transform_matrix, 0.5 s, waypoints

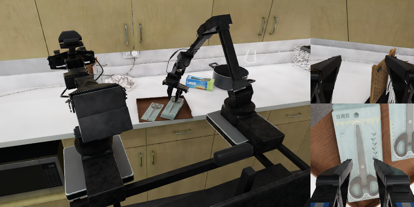R 408 -197 83, 2 17 -99, 75 65 13, 31. L 294 311 466, 100 7 5, 7 -100 -1, 65. Camera -591 313 747, 79 -32 -53, -37 -93 0
right matrix: -0.662 0.749 0.019 0.408 0.741 0.650 0.170 -0.197 0.115 0.127 -0.985 0.083; gripper: 0.031
left matrix: -0.047 0.066 0.997 0.294 -0.008 -0.998 0.066 0.311 0.999 -0.005 0.047 0.466; gripper: 0.065

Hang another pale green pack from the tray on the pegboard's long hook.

right matrix: -0.708 0.706 0.017 0.405 0.705 0.706 0.060 -0.201 0.031 0.054 -0.998 0.064; gripper: 0.033
left matrix: -0.046 0.066 0.997 0.294 -0.009 -0.998 0.066 0.311 0.999 -0.005 0.047 0.466
